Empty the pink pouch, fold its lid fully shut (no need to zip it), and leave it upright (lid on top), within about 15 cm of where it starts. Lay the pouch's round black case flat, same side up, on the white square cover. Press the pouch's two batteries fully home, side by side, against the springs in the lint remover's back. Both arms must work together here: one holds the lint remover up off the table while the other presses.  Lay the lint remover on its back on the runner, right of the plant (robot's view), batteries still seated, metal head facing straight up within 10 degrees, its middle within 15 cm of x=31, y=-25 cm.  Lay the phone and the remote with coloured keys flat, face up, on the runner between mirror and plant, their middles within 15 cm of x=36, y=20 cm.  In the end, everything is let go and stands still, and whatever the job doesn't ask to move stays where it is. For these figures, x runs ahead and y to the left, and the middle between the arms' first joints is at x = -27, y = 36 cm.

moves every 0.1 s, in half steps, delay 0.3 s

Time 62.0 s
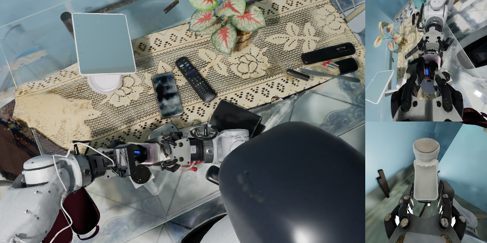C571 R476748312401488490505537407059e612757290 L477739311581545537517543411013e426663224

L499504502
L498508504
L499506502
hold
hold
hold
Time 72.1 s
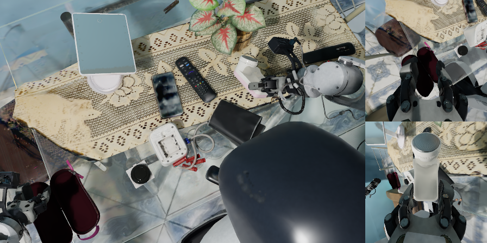C571 R561750366443576530581548534059e660682308 L405762290516570570597475503045e426678188

R603540581525526481490 L396598402468448423508e537754548
R595548580523530484490 L431566439479468455505e545738517
R591552584523530484490 L455534468489486481500e553722476
R580560584521530488490 L478516485494498499500e560708433
R580562584521532488490 L497504496e561700412
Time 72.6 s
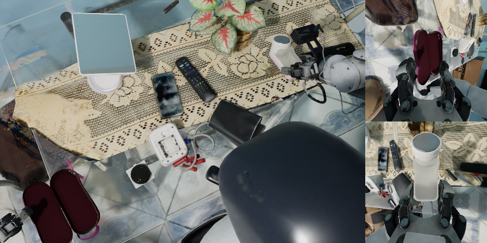C571 R588758387468578554593513535059e659673306 L387777274532570564564435540059e422686199

R565564588521530488490 Le559696406
R550566592520528490490 Le559694406
R523564584509518500490 Le558692405
R502554580502506505490 Le558690405
R491540586 Le558688405
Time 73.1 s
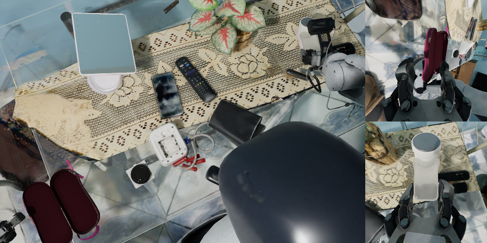C571 R608774410496568574599494511059e657697310 L384779272531572562564436542060e421687206

R485544584 Le556686405
R480546581 Le556684405
R480546581 Le556684405
R488522550e442532526 Le556684405
R493500519e477514507 Le556684405
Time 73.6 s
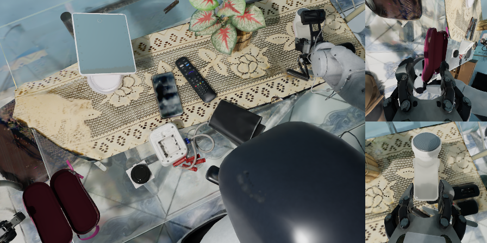C571 R606789430496567574600496509059e645723314 L384779272531572562564436542060e421687206

R499494506 Le556684405
Le556684405
Le556684405
Le556684405
R497516501503500499490
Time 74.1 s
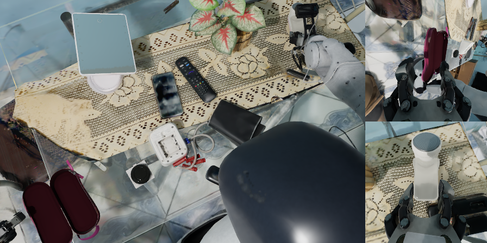C571 R605792436496567574600496508059e635729318 L384779272531572562564436542060e421688206

R499534502506500501490
R499534497
R503528495
R500512500
R500504500
R499498502501500498522
R499498502501500498522
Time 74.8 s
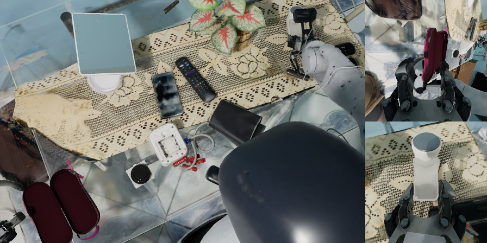C571 R605798436496565576600497508059e634731318 L384779272531572562564436542060e421688206

R498498499500500500518
hold
hold
hold
hold
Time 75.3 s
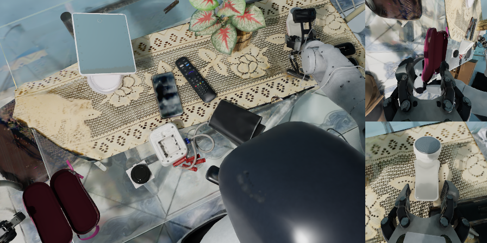C571 R604797436496565576600496508079e634731318 L384779272531572562564436542060e421688207

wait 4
R501478487 L520526514
R501456474 L540554528
R501446470 L552558526
R500448467 L544548519
R502444457 L536540517
R503438446 L534536518
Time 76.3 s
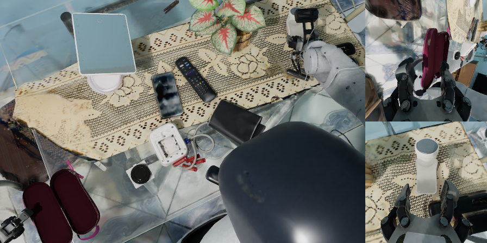C571 R605790432497565576600496507079e640727315 L390787277531571563564435542060e421688210

R504436435 L525498512
R504436429 L518462504
R505436427 L512442512
R504436425e548404474 L517442515
R505438423e539468445 L522444519501500503500
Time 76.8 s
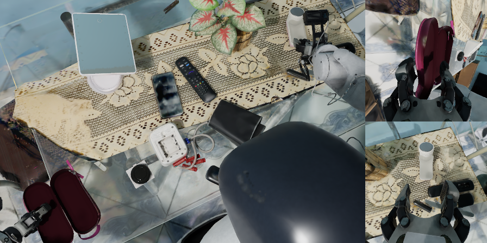C571 R606775417497565576600497507079e654716308 L397790280531572562564436543060e422685214

R505438414e533520420 L524446520499500506500
R509458438e523526436 L532450526496500509500
R513478473e511512468 L537456529494500513500
R507496494 L544466534493500514500
L547474535493500514500
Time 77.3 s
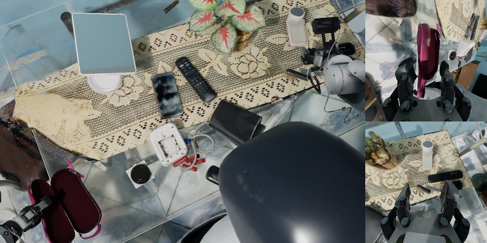C571 R607761401496565576600496509079e663706300 L403778284528576559567441545060e422675206

L552484535494502513500
L553494534495502511500e504472524
L552504531496502509500e502478534
L551512528495502506500
L533480509496502505500
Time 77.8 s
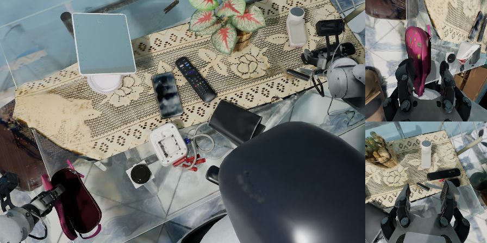C571 R608760400497565576600496508079e664707296 L414773292517583554573453549060e424668203

L519446489
L493412477
L483396466
L483430483
L494472504
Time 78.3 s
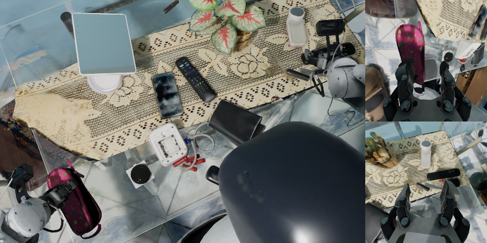C571 R608760400497565576600496508079e664707296 L420765291515586550575458550060e425663202

hold
Le499510493
Le499510493
hold
hold
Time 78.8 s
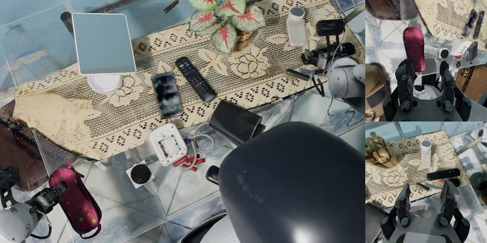C571 R608760400497565576600496508079e664707296 L418757289514585551575457550060e427663192

hold
hold
hold
hold
hold
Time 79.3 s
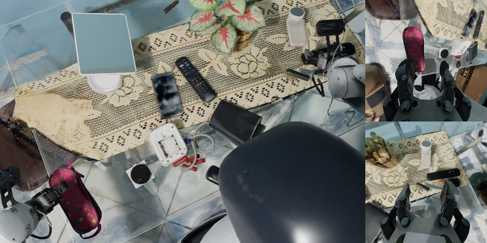C571 R608760400497565576600496508079e664707296 L418757289514585551575457550060e427664191

hold
hold
hold
hold
hold
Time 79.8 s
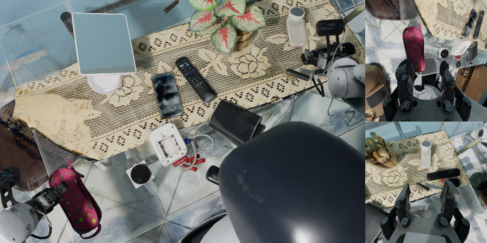C571 R608760400497565576600496508079e664707296 L418757289514585551575457550060e427664191

hold
hold
hold
hold
hold
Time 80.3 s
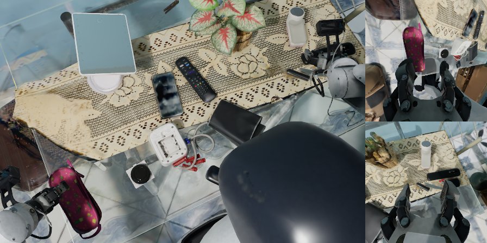C571 R608760400497565576600496508079e664707296 L418757289514585551575457550060e427664191

done
